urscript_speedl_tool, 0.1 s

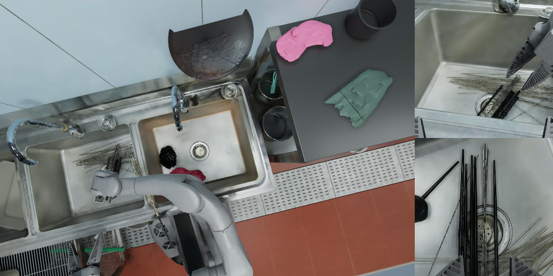R -512 1088 -110, -38 92 -2, -90 -37 21, 43. L -513 922 -360, -29 60 75, 93 -1 37, 119. Camera 1249, 0 100 8, 100 0 0

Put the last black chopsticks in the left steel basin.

speedl(in_tool([0.007, 0.058, -0.236, -0.01, -0.10, 0.02]), a=5) # right
rq_move(159) # right
speedl(in_tool([0.000, 0.000, 0.000, 0.00, 0.00, 0.00]), a=5) # left
rq_move(2) # left
